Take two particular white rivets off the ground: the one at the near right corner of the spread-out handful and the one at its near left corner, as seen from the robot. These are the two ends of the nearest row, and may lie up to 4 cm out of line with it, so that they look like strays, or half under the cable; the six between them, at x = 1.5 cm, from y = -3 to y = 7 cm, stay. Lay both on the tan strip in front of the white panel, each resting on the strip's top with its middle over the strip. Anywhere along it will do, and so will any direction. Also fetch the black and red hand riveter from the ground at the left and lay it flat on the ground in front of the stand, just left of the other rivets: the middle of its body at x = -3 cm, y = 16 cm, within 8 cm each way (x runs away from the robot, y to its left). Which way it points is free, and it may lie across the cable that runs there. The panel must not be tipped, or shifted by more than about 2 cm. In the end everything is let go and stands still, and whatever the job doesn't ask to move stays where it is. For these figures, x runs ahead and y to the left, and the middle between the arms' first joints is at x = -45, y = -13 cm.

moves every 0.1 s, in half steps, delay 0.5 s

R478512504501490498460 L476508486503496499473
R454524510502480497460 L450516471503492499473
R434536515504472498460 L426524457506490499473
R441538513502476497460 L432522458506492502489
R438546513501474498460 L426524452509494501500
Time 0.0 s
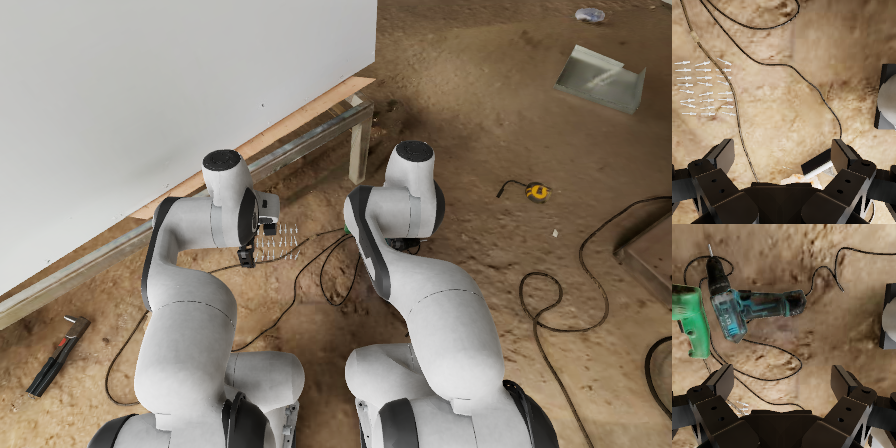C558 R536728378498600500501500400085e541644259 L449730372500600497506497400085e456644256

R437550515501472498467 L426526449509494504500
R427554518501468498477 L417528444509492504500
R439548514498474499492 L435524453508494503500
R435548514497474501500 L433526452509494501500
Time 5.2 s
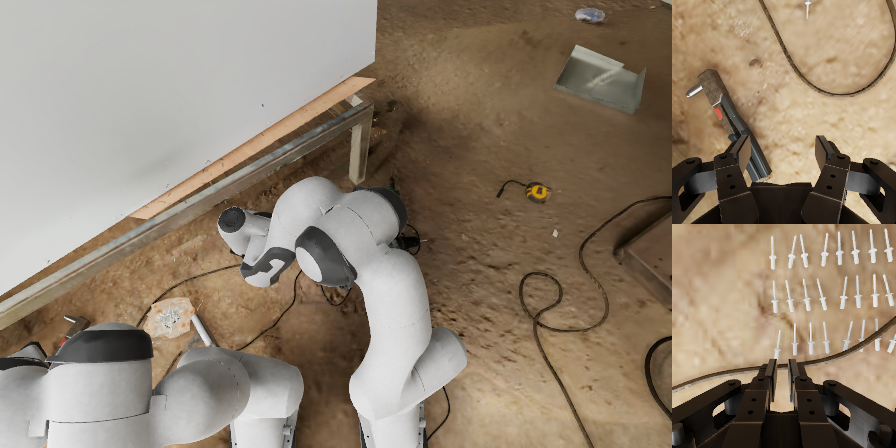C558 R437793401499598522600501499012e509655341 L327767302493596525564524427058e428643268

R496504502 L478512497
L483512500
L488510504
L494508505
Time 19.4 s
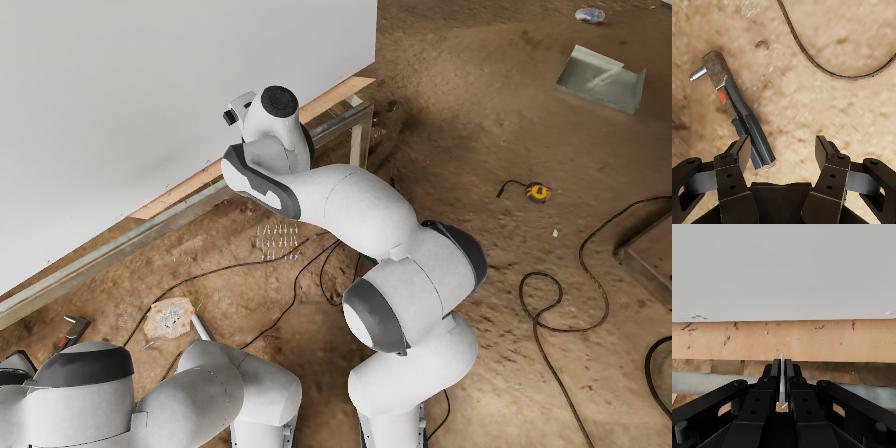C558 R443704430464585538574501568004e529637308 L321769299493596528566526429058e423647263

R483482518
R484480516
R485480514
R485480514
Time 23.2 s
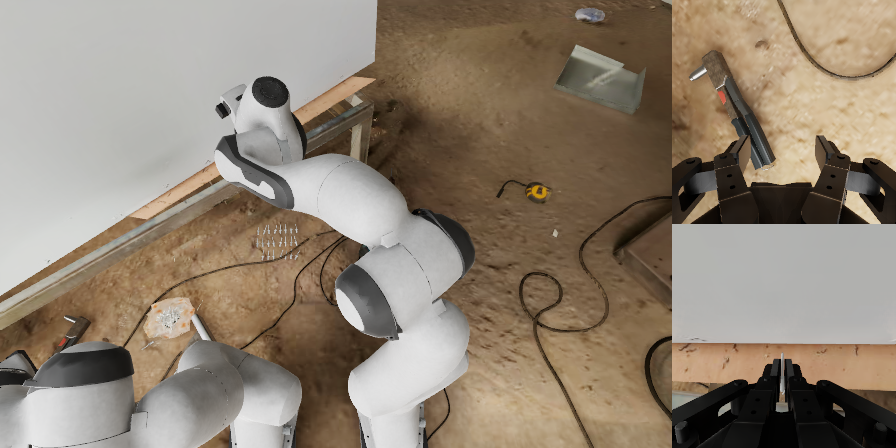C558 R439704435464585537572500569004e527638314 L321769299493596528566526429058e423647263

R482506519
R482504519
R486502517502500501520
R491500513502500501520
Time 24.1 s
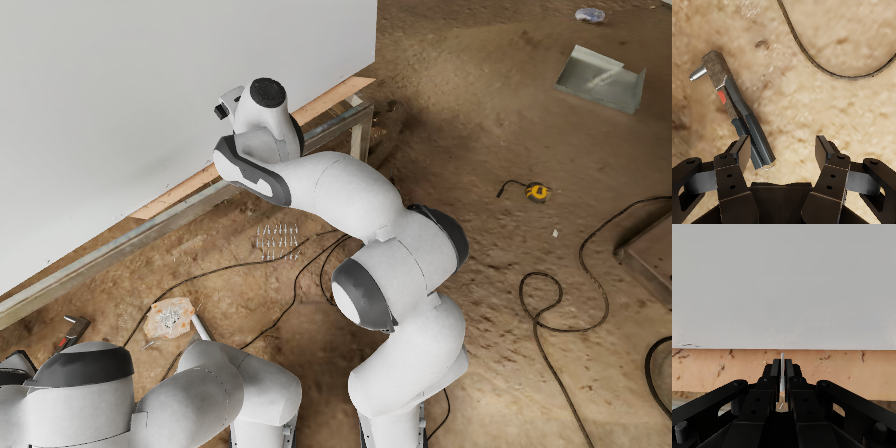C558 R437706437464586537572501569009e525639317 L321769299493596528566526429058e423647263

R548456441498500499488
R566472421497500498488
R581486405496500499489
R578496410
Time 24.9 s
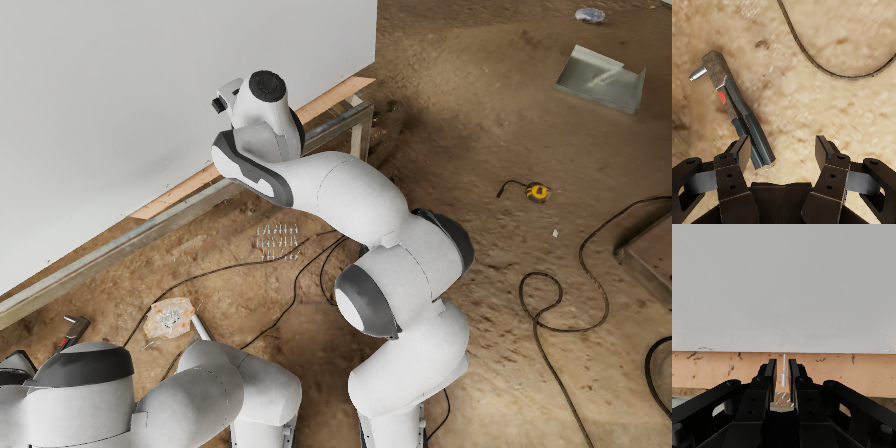C558 R438699435463585539572500569012e527638313 L321769299493596528566526429058e423647263

R564546427498518503500 L494520508505492496500
R556562436498524506500 L490540515509484494500
R554580438499530504500 L484560523513476492500
R549572446499524502500 L483556525512476493500
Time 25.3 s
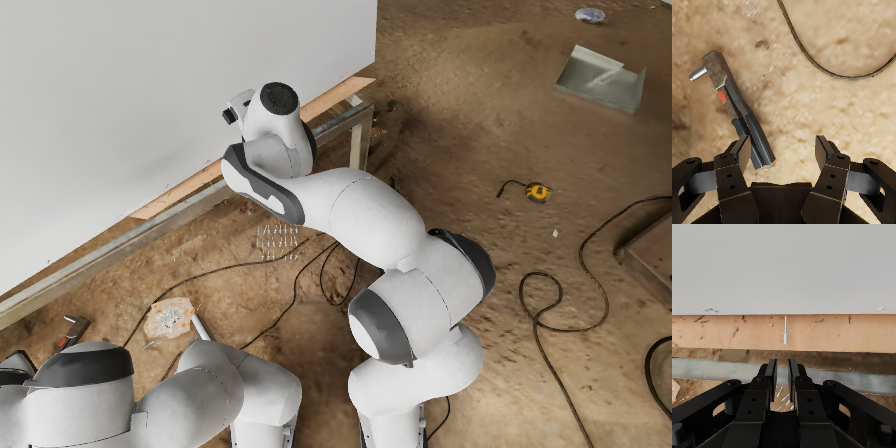C558 R446700425465586538574499568012e532636303 L321769299493596528566526429058e423647263

R548578455500526500500 L477554533513476492500
R548580462501530498500 L470548537513474492500
R547588467501534498500 L463546540514470490500
R544572472501528498500 L463536533510476492500
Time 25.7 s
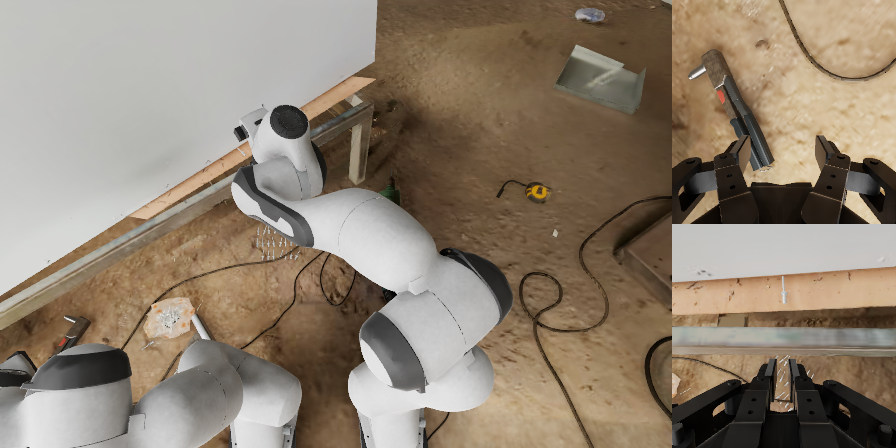C558 R452707418467586540579501561012e535635295 L321771299493595529568526431058e422648262

R541576475501528498500 L460532538510476492500
R541582479501530498500 L456528540510474492500
R540594481499534497500 L451526547511472491500
R535580485498526499500 L457520538508478491500
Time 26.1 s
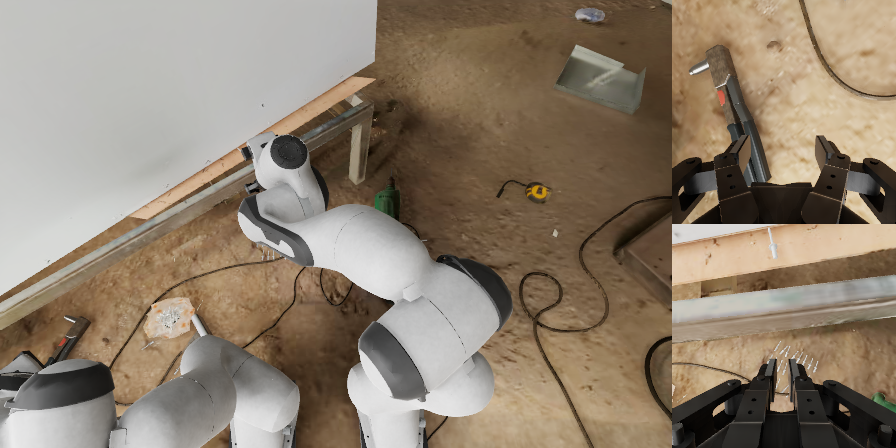C558 R455718413472586543586503550012e534635293 L319779304493593535576528441058e415653258

R533586486498528499500 L456520540508478491500
R534590489498530499500 L455522542510476492500
R535600488498534499500 L451524547510474492500
R532584488497526501500 L457520538507478493500
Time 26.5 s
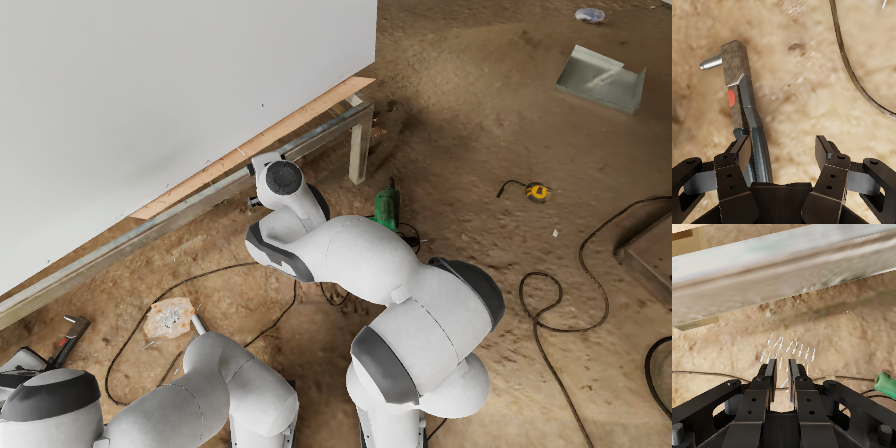C558 R458730409480586547594503535012e531636292 L315785310492591540584528453058e409659257

R532588488497526501500 L463524533505484496500
R533592491497530501500 L466528528502488497500
R534602489496534499500 L470530526502488497500
R530584491494528501500 L475526519501490498500
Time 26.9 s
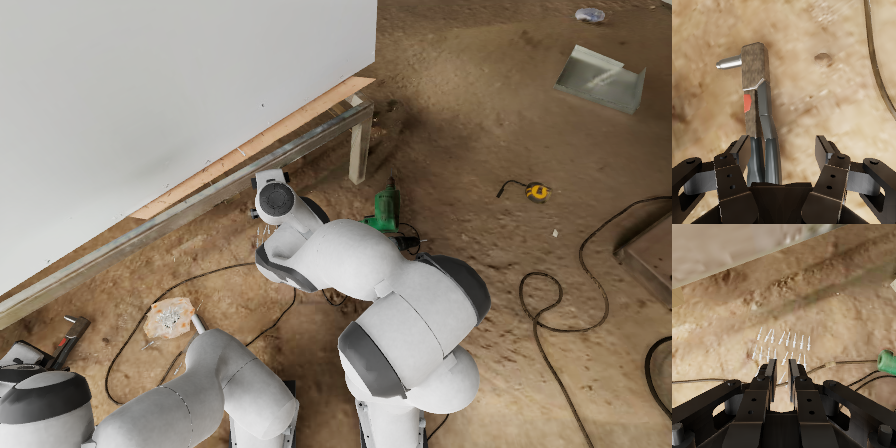C558 R459742407487586550598502521012e527636295 L311788317491589544589527463058e403663257

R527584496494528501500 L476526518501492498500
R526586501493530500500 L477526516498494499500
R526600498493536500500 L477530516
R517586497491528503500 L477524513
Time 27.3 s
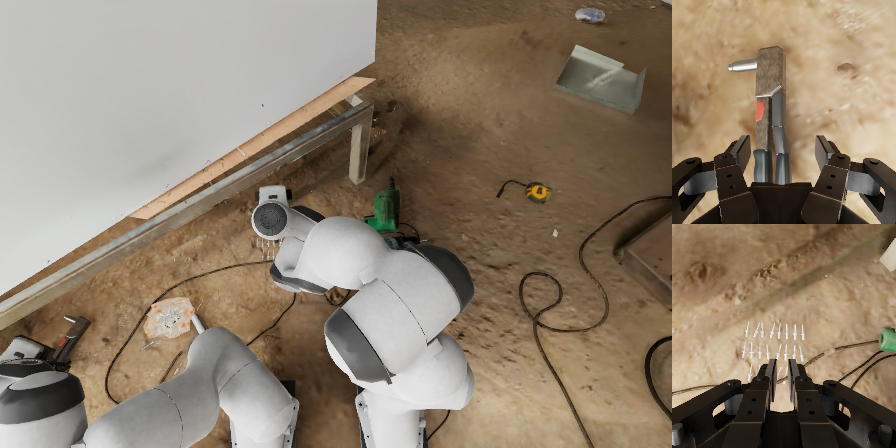C558 R461752406493585552600503509012e523637300 L309791321490588546591527467058e399667258

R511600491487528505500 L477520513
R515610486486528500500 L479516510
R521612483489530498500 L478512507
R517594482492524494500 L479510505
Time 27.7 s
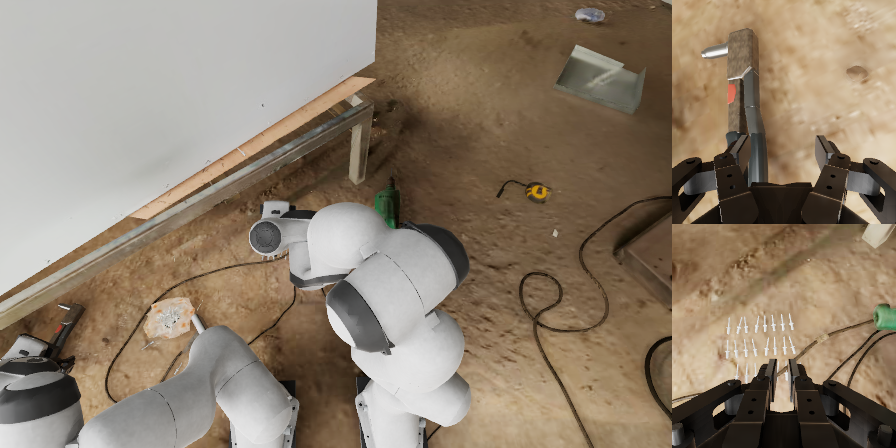C558 R464763404501584554600502496012e525638311 L308796324490588547591526469058e396670258

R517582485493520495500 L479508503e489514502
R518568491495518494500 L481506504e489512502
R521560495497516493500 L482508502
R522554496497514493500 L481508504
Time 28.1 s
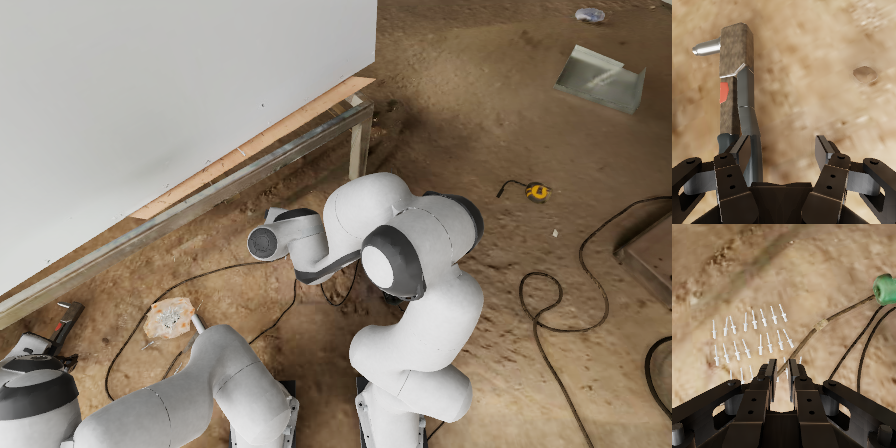C558 R464774405505586552598506480012e536643331 L308799326491588547592526470058e394672260

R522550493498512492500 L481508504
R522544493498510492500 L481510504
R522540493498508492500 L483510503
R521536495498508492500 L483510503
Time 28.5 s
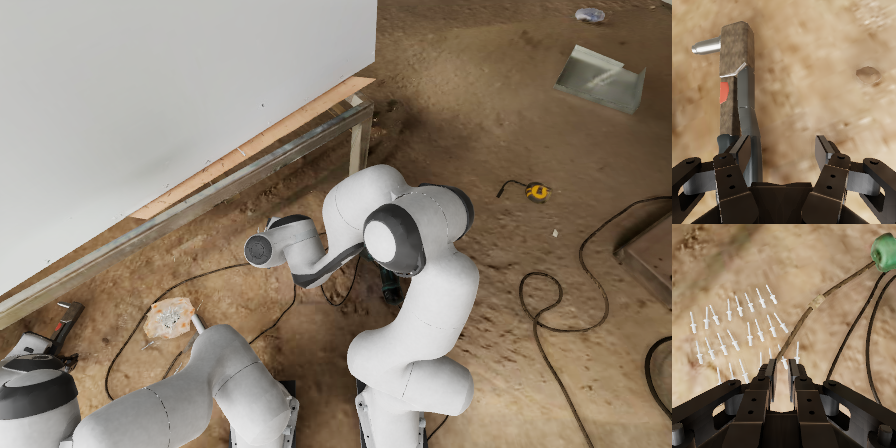C558 R464784403509587548595507469012e537650343 L307799326490588547592526470058e393672260

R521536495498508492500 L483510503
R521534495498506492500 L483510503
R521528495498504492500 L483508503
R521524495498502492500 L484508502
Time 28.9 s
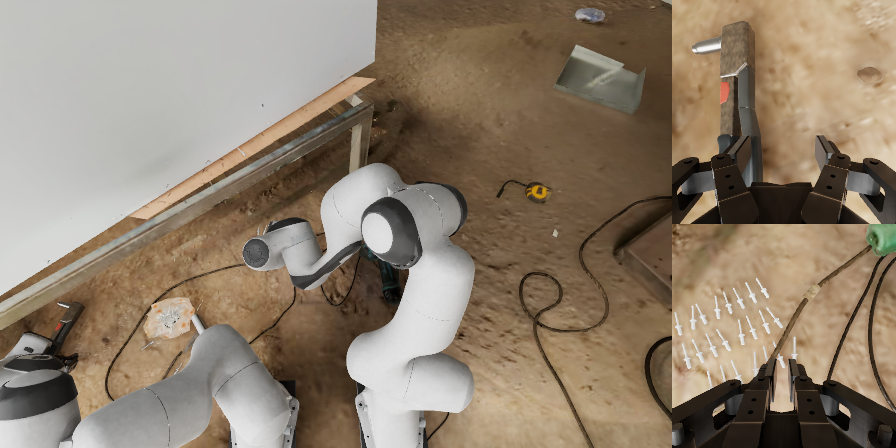C558 R464789403512587547593507464012e536653347 L307799326490588547592526470058e393673260

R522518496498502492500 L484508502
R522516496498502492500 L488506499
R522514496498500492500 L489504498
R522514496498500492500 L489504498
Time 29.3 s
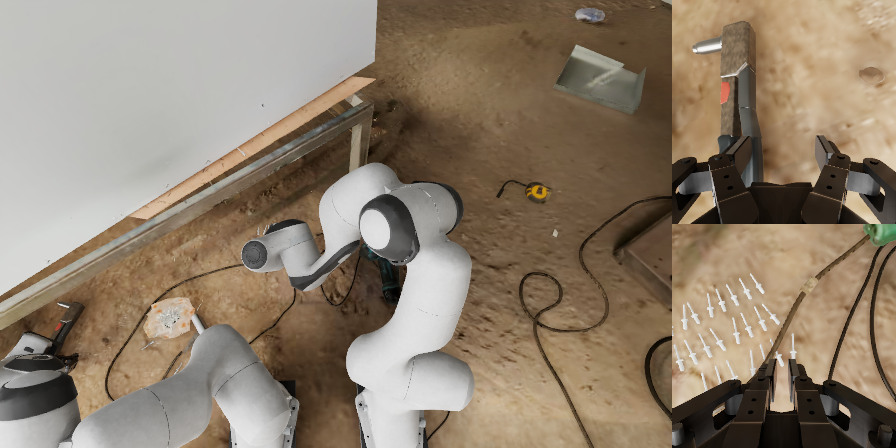C558 R464792403514587547592507460012e536655350 L307800326490588547592526470058e393673260

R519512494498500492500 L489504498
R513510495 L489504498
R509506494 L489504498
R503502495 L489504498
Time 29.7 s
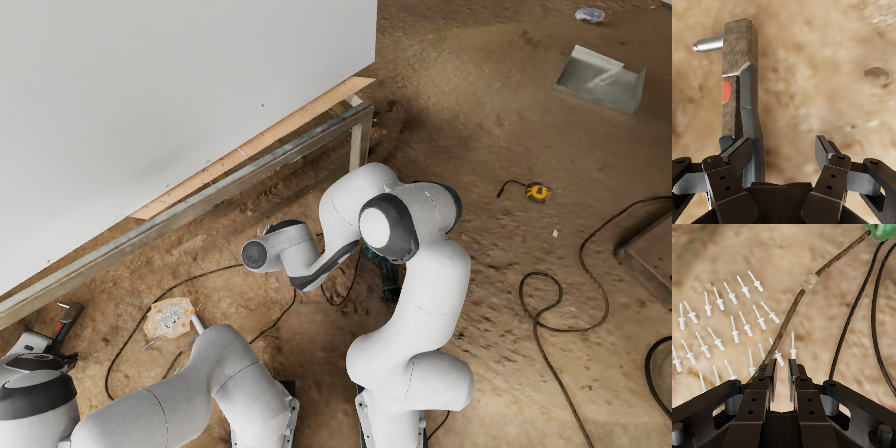C558 R464793403514588546591507460012e536656351 L306800327490588546592526471058e392674260

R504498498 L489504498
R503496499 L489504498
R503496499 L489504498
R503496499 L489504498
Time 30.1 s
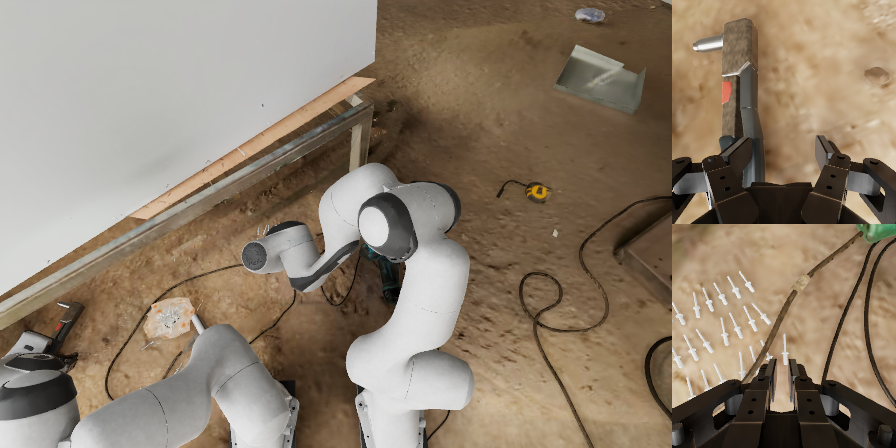C558 R466795402517587546591504459012e535657351 L306800327490588546592526471058e392674260

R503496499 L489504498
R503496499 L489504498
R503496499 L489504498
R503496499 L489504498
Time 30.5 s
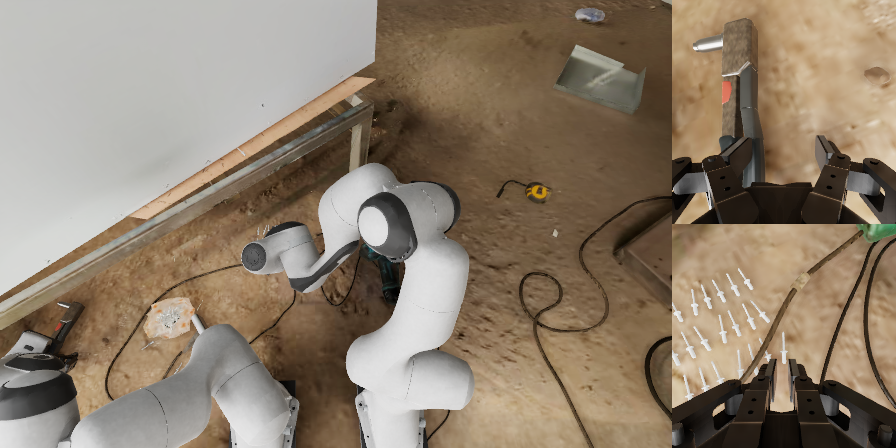C558 R467795402517587546591503460012e535657352 L306800327490588546592526471058e392674260

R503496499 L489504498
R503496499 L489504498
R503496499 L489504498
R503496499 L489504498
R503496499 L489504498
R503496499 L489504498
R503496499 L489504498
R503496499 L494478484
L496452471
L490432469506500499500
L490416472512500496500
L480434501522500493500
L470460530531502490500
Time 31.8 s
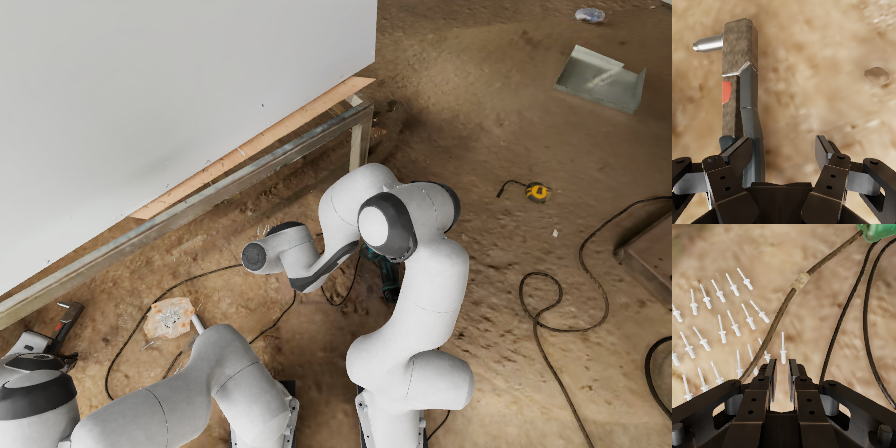C558 R467795402518587546591503459012e535657352 L306800327490588546592526471058e393674260

L472482544530504491500
R503504507504498498500 L476508561529504493500
R507506514506498495500 L481522560522504496500
R508506517509498494500 L488518550517504497500
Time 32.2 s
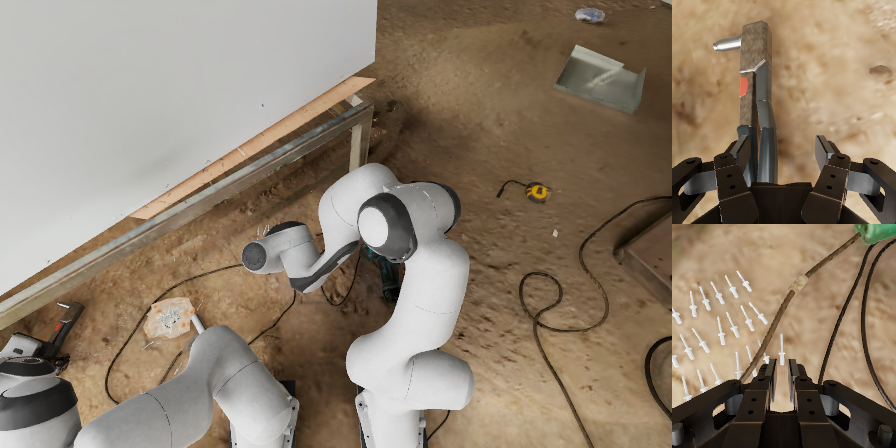C558 R467795402518587546591503459012e535656351 L303793324489586549593526474058e394674256

R509508523510498492500 L491516542513504499500
R509510526511496491500 L491510530507504500500
R505510528514496490500 L491508523
R501510527513494492500 L493506517
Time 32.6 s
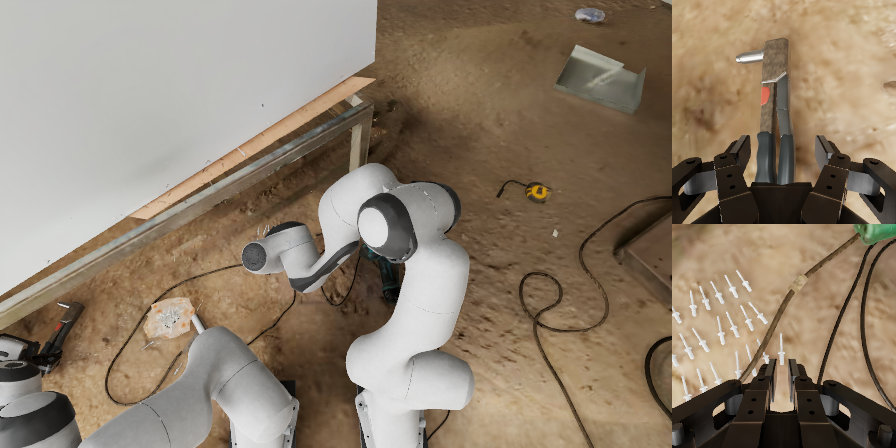C558 R467795402518587546591502459012e535656351 L299793328492582557594525477058e393678253

R496514527512496493500 L493504517
R494516527509498497500 L494502515
R491518528508498498500 L494500513
R488522525506500502500 L494500513
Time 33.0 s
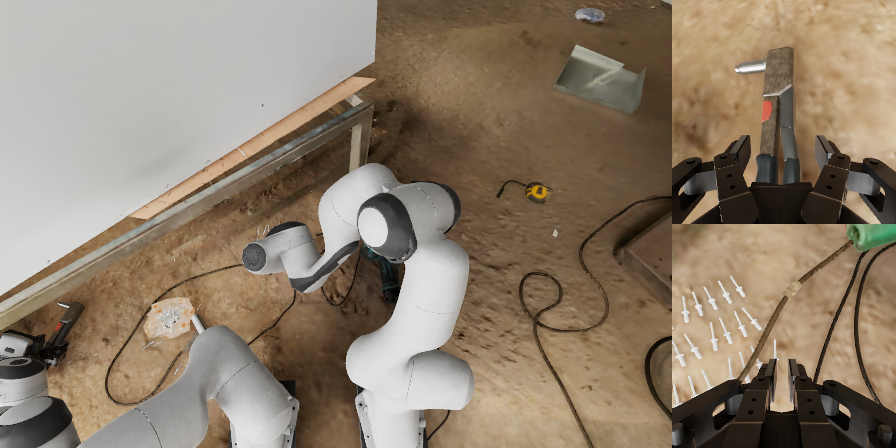C558 R470795403521586547591500459012e535656351 L299798334494579561594524478058e389685253

R487526523 L494502515
R485526519 L494502515
R483526518 L494502515
R480524515 L494500513
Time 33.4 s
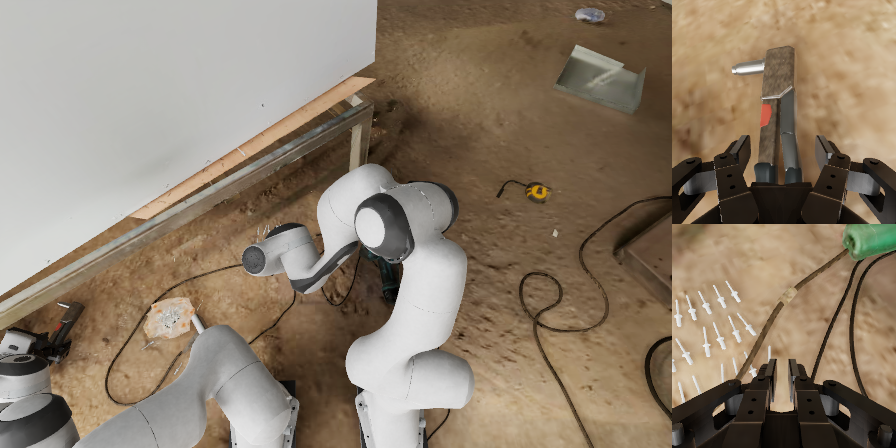C558 R471795404524584549591498459012e534656351 L298800336494579561594524477058e388687254

R480524515 L492498512
R480524515 L494496508
R482524512 L497496505
R487522508 L497494501
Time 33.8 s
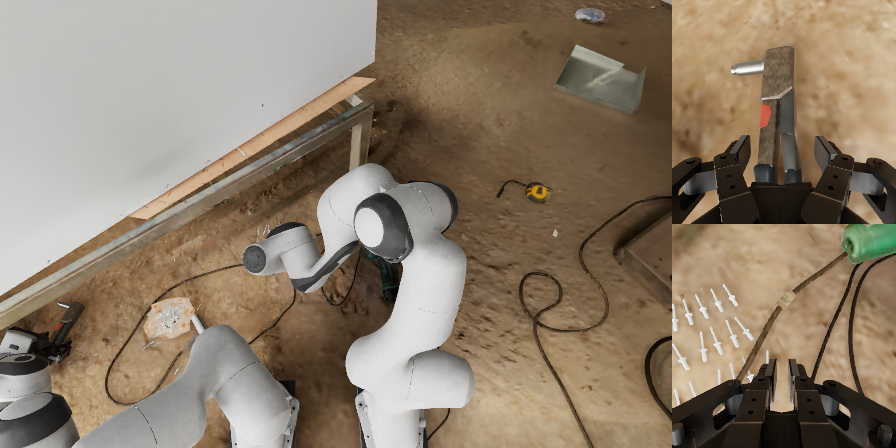C558 R472796405524584549591497459012e534657351 L298800336495579561594524477058e387687255

R492516504 L498494499
R496508502 L501496498
L501496498
R502492501 L501496498
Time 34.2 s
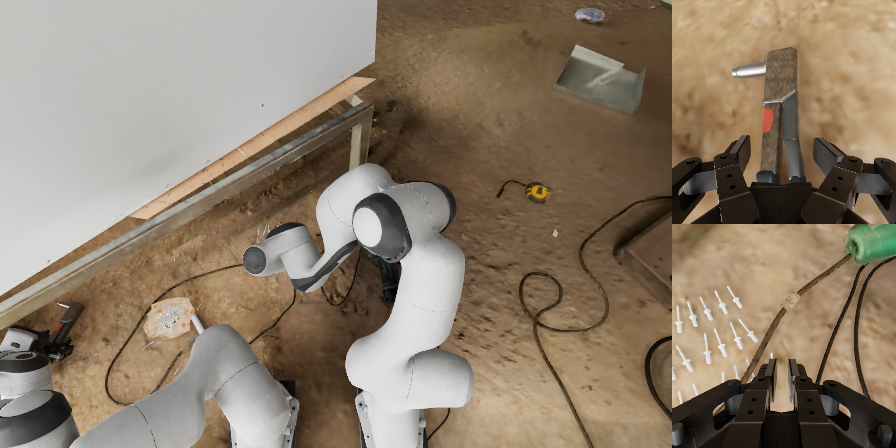C558 R471796406523583551591499460012e533658352 L298801338494579561594525477058e387688256

R503490499 L501496498
R503490499 L501496498
R504490498 L501496498
R504490498 L501496498
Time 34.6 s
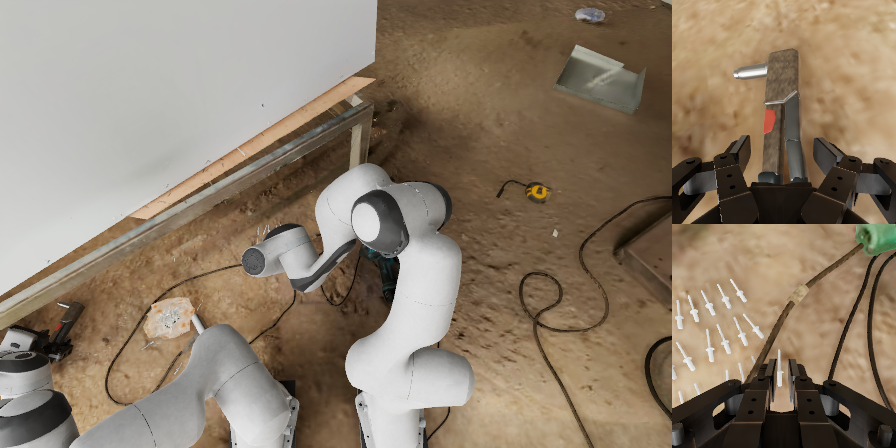C558 R470800407523583550591499459012e533661355 L297801338494578562594526477058e387688256

R504490498 L501496498
R504490498 L501496498
R504490498 L501496498
R504492498 L501496498
R505494496
R506498495
R505500493
R503502495
L504502501
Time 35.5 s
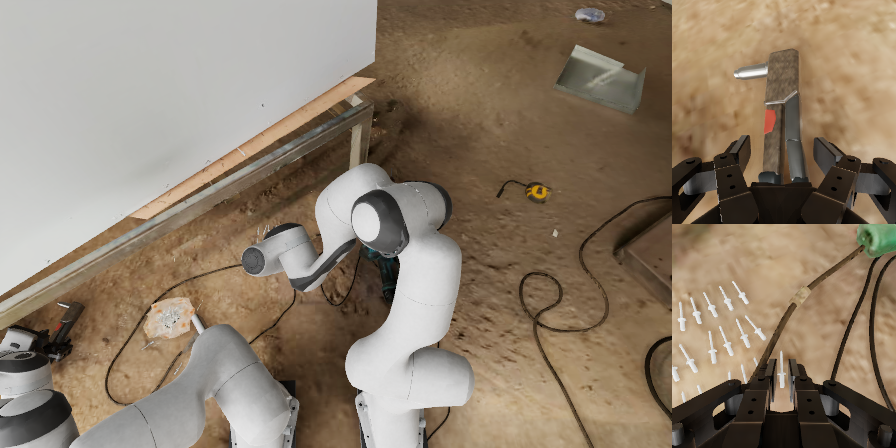C558 R469799408523583551591500459012e533661355 L297801338494578562594526477058e387688256

L504502501
L504502501
L506504502
L506504502
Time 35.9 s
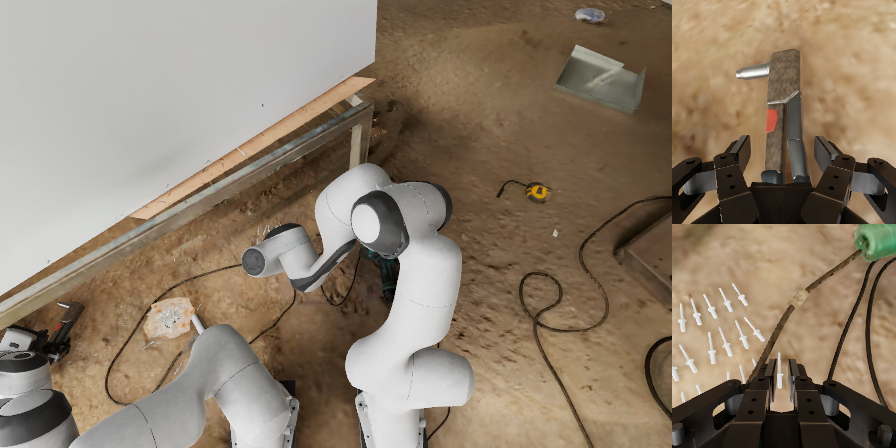C558 R470798407523583552592499460012e533660355 L297800338494578562594526477058e387687256

L506504502
L506504502
L506504502
L506504502
R496504499496502502500 L506504502501500498460
R493508500 L506504502501500498460
R493508500 L506504502501500498460
R494510501 L502502501502500501460
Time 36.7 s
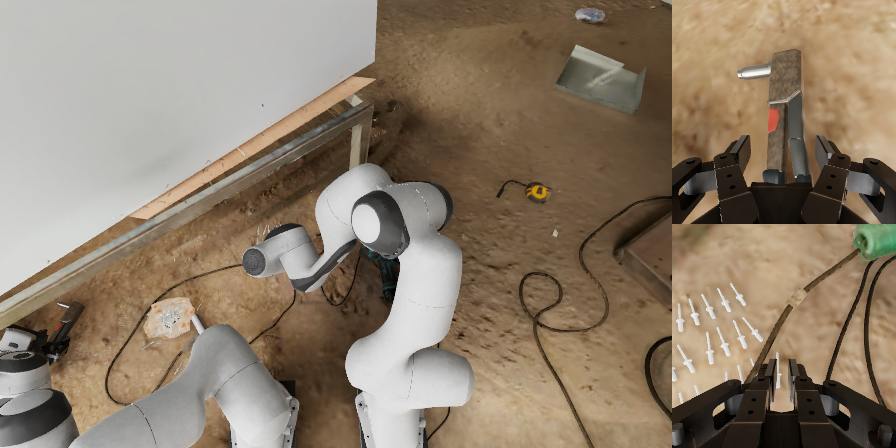C558 R470799407523583551591500460012e533660354 L297800338493579562594526477058e387687256

R494512501 L499504502500498500465
R494512501494504501500 L499504502500498500465
R494514501494504501500 L501504503500498500465
R494514501494504501500 L501504503
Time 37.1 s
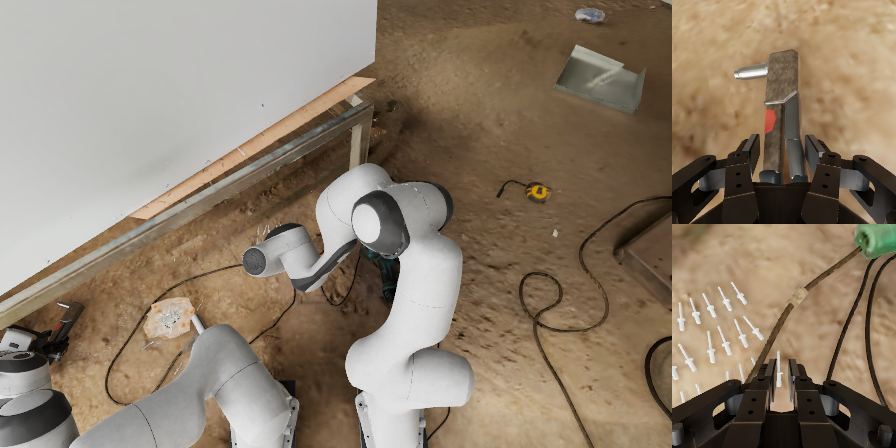C558 R470799407522583551592500460012e533660354 L297800338494578562594526476039e387687256

R493516503 L501504503
R493516503494502501500 L501504503
R493518503493502503500 L501504503
R493520503493502503500 L501504503
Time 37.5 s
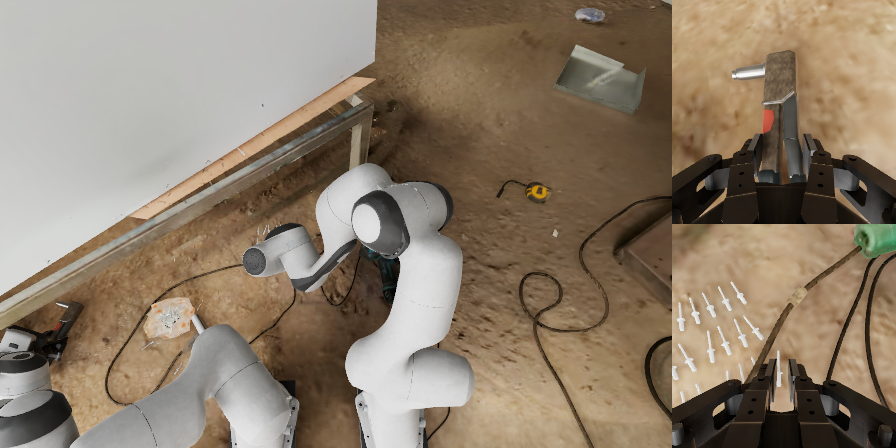C558 R470799407522583551591500459012e533660354 L298800338494578562594525476036e387687256

R495520504493504503500 L501504503
R495522504494504501500 L501504503
R495522504494504501500 L501504503
R493520503494502501500 L501504503
R493520503494502501500 L501504503
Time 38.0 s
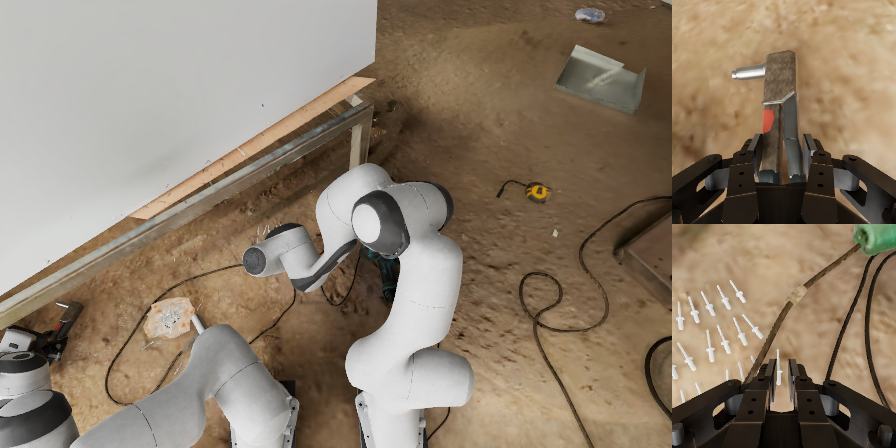C558 R470799407522584550591500459012e533660354 L298800338494578562594525476036e387687256

R493520503494502501500 L501504503
R493520503 L501504503
R493516503 L501504503
R494512501 L501504503
R497506501 L501504503
L501504503
L501504503
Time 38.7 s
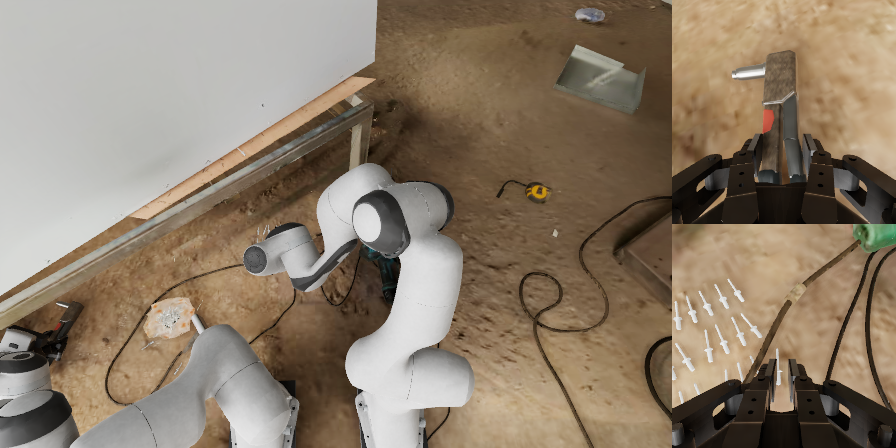C558 R470800407522584549591501458012e533660355 L298800338494578562594525476036e387687256

L501504503
L501504503
L501504503
R497504501499498497488 L501504503
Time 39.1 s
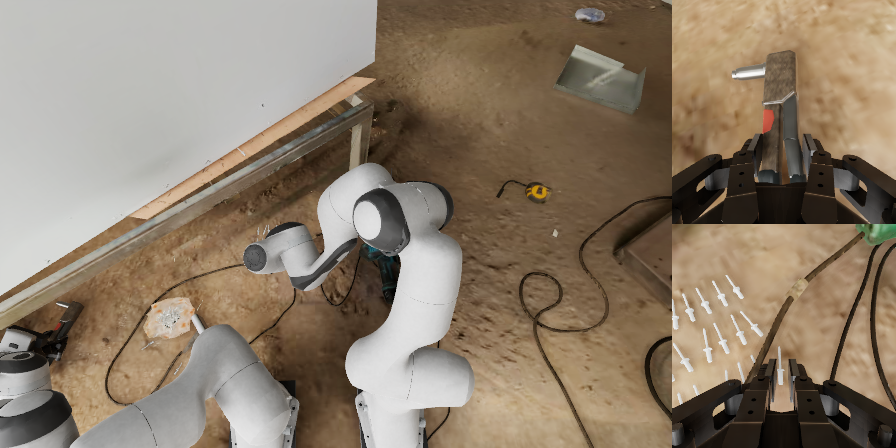C558 R469801407522585547590501457012e534662356 L298800338494578562594525476036e387687256

R497504501499498497488 L501504503
R497504501499498497488 L501504503
R494504501500496500495 L501504503
R496504499501496498495 L501504503
R496504499501496498495 L501504503
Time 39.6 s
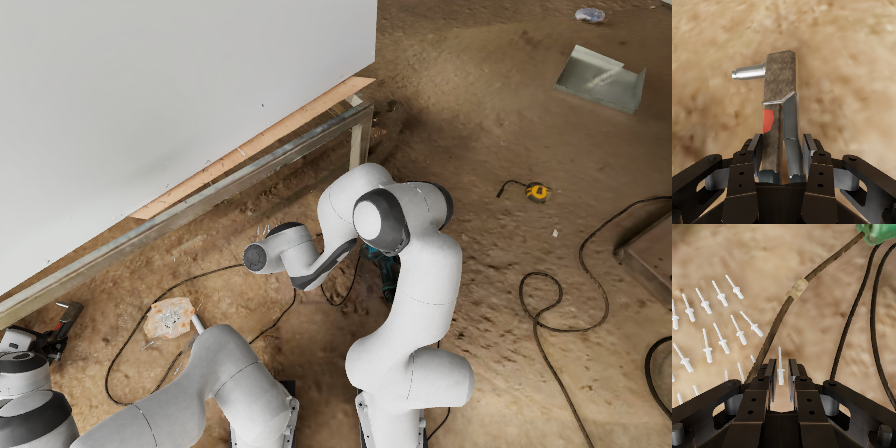C558 R469801407522585547590501457012e534662356 L298800338494578562594525476036e387687256

R496504499 L501504503
R498504499 L501504503
R498504499 L501504503
R498504499 L501504503
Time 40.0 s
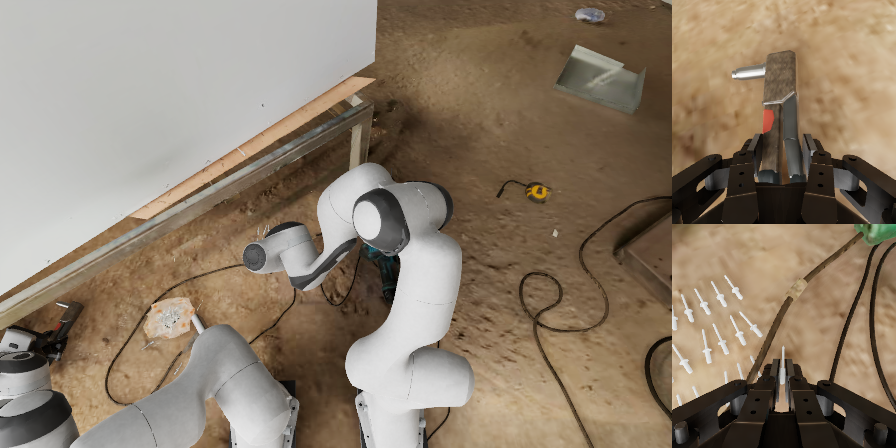C558 R469801407523585547590500456005e534661356 L298800338494578562594525476036e388687255

R498504499 L501504503
R498504499 L501504503
R498504499 L501504503
R498504499 L501504503
R493478488 L504482481
R489454478501494498495 L507460461
R492410483500480500495 L522436443500502500490
R502368494501464498495 L535412427499506502490
R522346507507458497495 L559406438499512502490
R545344512510460492495 L578410456496518502490
R555360504512462489495 L593422477495522504490
R553404490512474486495 L576440491493518503490
R548414487511474488495 L579450498493518503490
R542418485508474488495 L582456500494520501490
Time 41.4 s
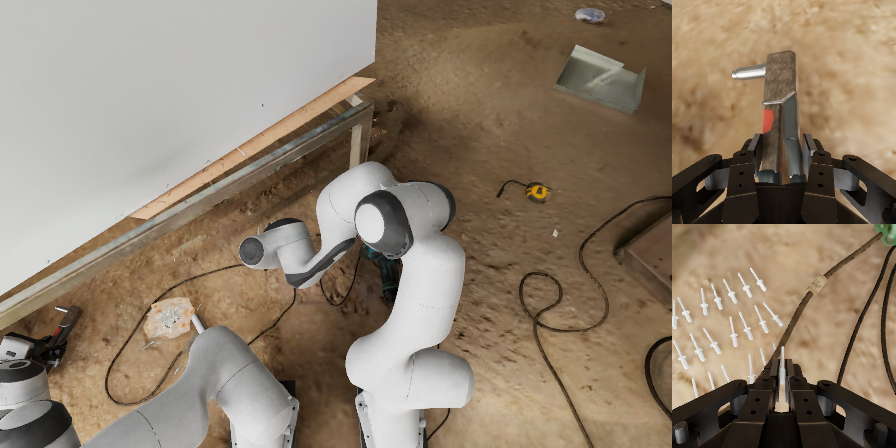C558 R463791407513588545595503468005e535656350 L301796331495577564594525476036e392684250

R537408489506468487495 L593456503494522501490
R541426494509476487495 L574460497494518501490
R544424496513476485495 L577462494493518503490
R543426490511476483495 L582462493493520503490
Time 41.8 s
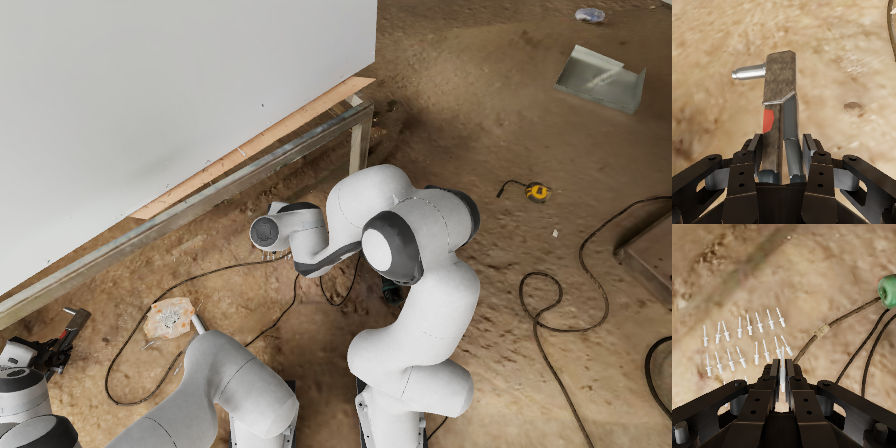C558 R465775410505587549598505482005e536645335 L311790329500577564591526469036e399678246

R538418490510470485495 L593462495493524503490
R538432490513478485495 L576466491492520502490
R531422490513476487495 L578470492491520503490
R523418487510476490495 L581472495491522503490e549456502
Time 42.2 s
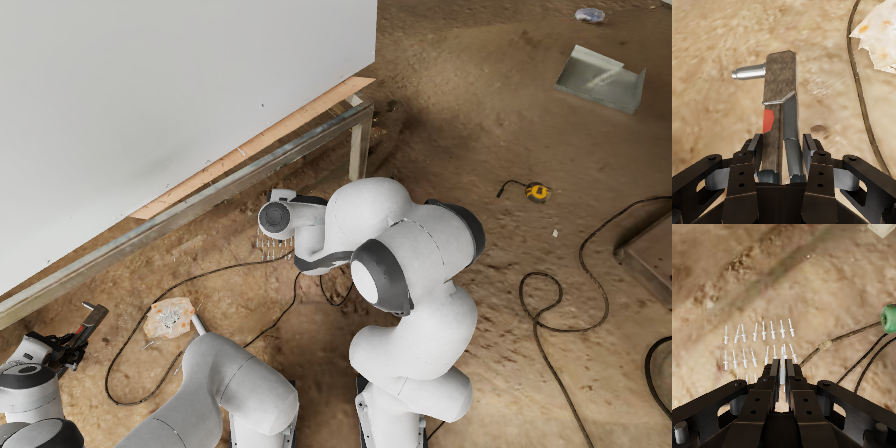C558 R465761412496587548600507497005e531639319 L324787332507576565588526460036e404674244

R520410489506470492495 L592472500491524503490e552456502
R519428486506478492495 L575476496489520502490
R517426485506476492495 L577480497489520502490
R515420486503476492495 L580484496488522504490
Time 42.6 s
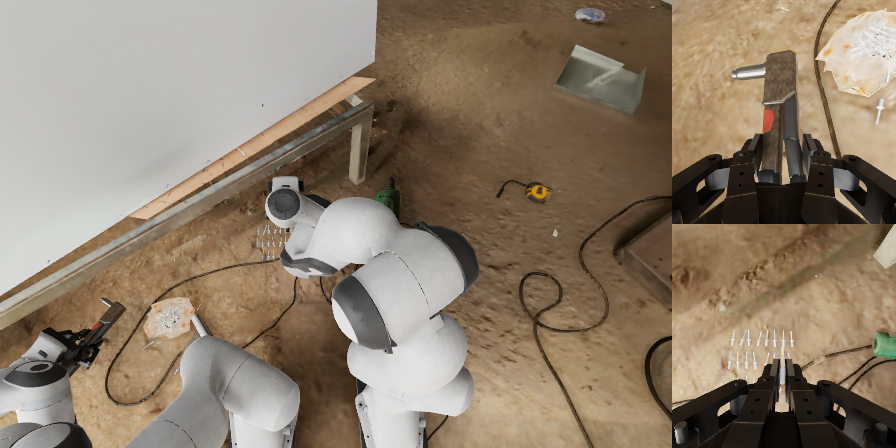C558 R467752414492587549599504510005e526637308 L334784333512575565584527453036e409670242

R511406491503470492495 L589484500489526505490
R511420488502478494495 L573486496488522504490
R506414487502476494495 L576488499488522504490
R503412485501474496495 L578490500488524504490
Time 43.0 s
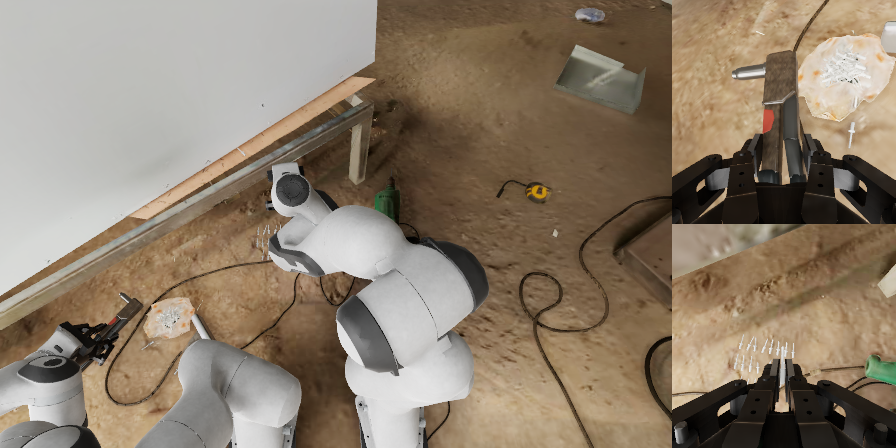C558 R467741416485586549597503523005e528636300 L346782336518575564579528445036e413667241

R501402488499470497495 L586492505488526504490
R503418485499476497495 L569494501488520504490
R500416490499476497495 L571496502489522505490
R495416489499474497495 L573498506489522505490
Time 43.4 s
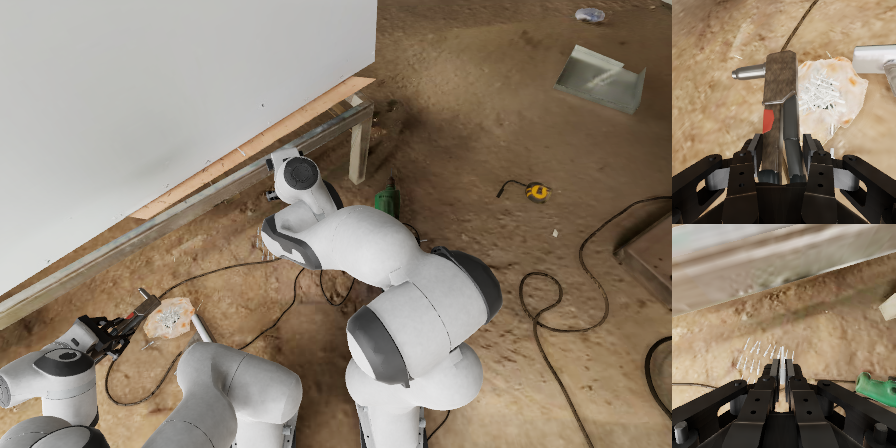C558 R467731419481586548593501535005e532636297 L357780339524575562573528438036e417665241

R490408493498468499495 L581498512491526503490
R492424490500476500495 L566500506491520503490
R487428498500478500495 L569500508491520503490
R479434505498478499495 L570502511489522505490
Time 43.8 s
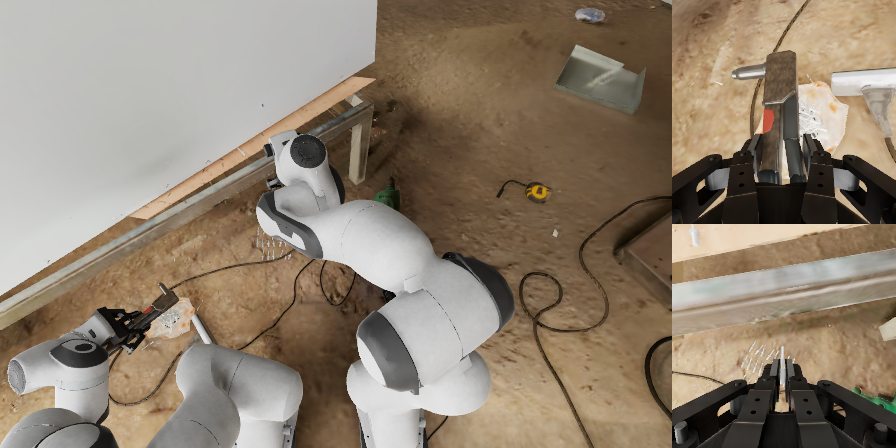C558 R467720421475586545588500547005e535635294 L369778343530575559566528431036e420662242

R471434514498474499495 L578502517489524505490
R474448514497480501495 L561502510489520505490
R466466525497486501495 L564506512489520505490
R460484533497490501495 L566508516489522505490
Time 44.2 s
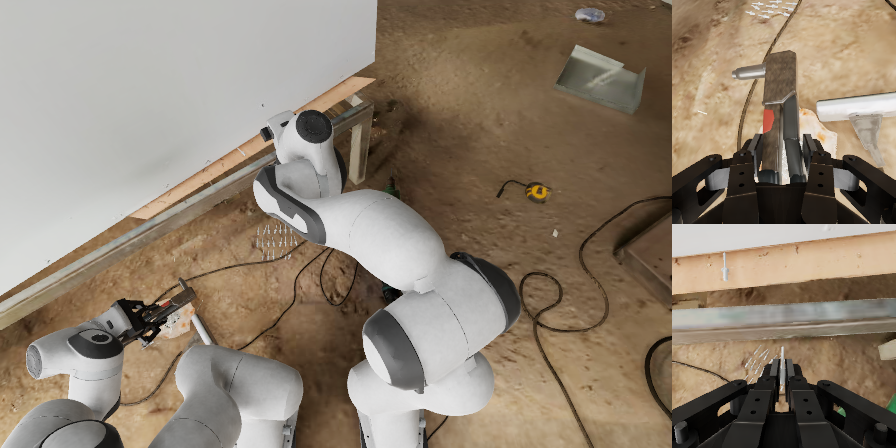C558 R466709424470586542582500558005e537635295 L380777348535575556559529425036e421661242

R451490539496490499495 L574510523491524506490
R458492530496492499495 L557510519490520508490
R458494534497494501495 L559514523490520508490
R458496534 L562518526490520508490
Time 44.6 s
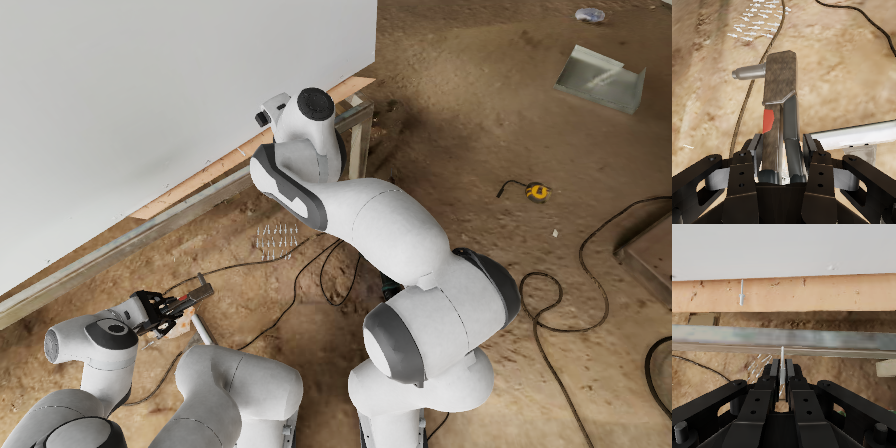C558 R463700428466585540575499566005e536635298 L392776353541575552551529419036e421660244

R455496537 L572522530490522508490e464490543
R462494527 L556520521491518506490e470492537
R464498524 L557526522489518505490
R468502522 L558532525489518505490
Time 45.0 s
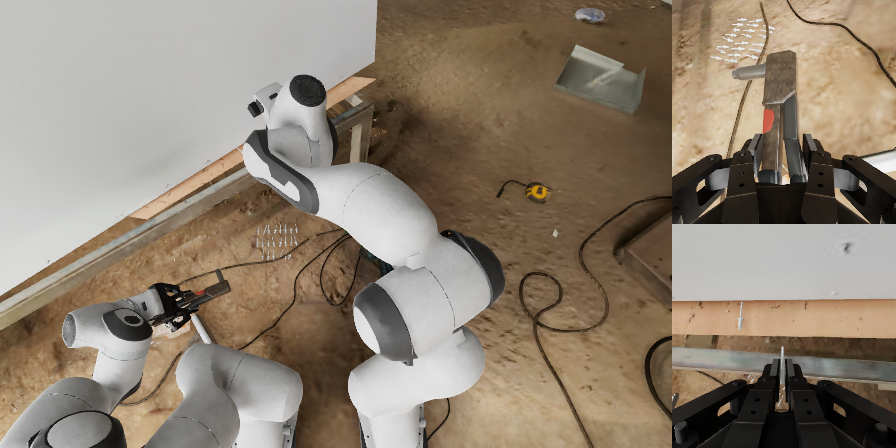C558 R458700434466586538574499568005e533636305 L402777357546575548543529414036e419659246

R468504522 L565540529489520505490
R474500514 L550536522491516506490
R478500507 L548542525491516506490
R484502502 L547546527491516506490
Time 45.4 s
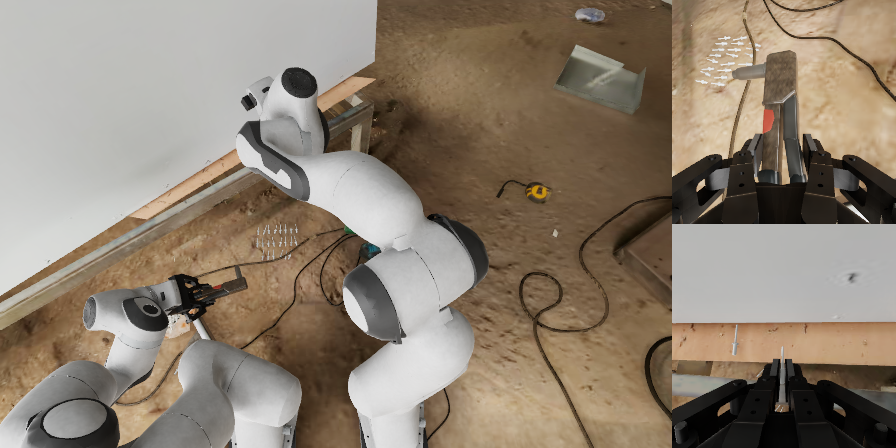C558 R453702440465586538573500568005e530637312 L412778363550575543533529410036e414659250

R488502497 L549552531491516506490
R490500493 L539558539491514506490
R491498492 L522558542493510507490
R492500490 L503552541493506507490
